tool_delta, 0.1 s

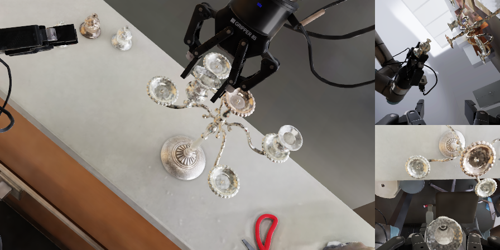R 214 497 341, -24 89 -39, 81 -4 -58, 51. L 24 545 411, 93 -27 24, 11 83 54, 63. Camera 847, 32 83 45, 93 -36 0

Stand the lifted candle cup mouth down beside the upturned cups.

R501400501494464501460 L500500500500500500499
